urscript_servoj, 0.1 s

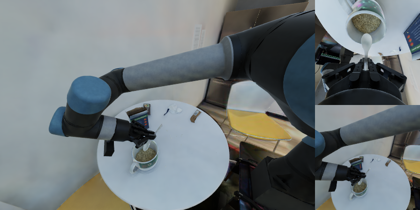R joints -161 -46 59 -53 -117 -21, 538 203 170, -50 -65 -57, 79 -61 0, 12. Camera 347 435 516, 45 -70 -56, -85 -52 -4
servoj([-2.8177, -0.7973, 1.0292, -0.9240, -2.0452, -0.3595])
rq_move(220)

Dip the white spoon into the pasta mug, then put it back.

servoj([-2.8078, -0.7447, 1.0037, -0.9164, -2.0462, -0.3402])
rq_move(254)
